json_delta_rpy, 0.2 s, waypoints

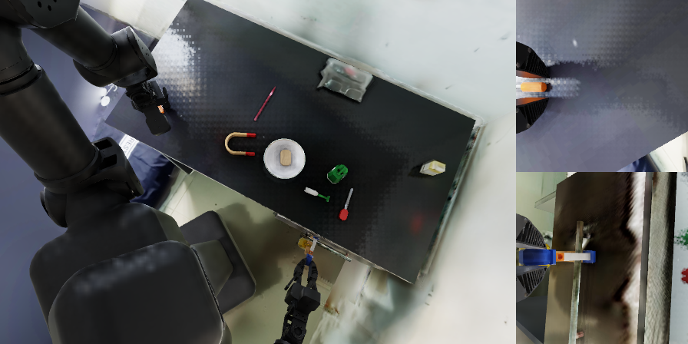R 316 -157 -110, 62 48 -62, 61 -79 0, 18. L 142 507 15, 1 18 -98, -100 6 1, 22. Camera 228 19 808, 11 19 -98, 87 -49 0

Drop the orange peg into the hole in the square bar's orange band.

{"right": {"position": {"x": -0.1, "y": 0.1, "z": 0.0}, "grip": 0.00}, "left": {"position": {"x": 0.0, "y": -1.8, "z": 0.7}, "rotation": {"roll": -0.5, "pitch": 0.0, "yaw": 0.0}, "grip": 0.17}}
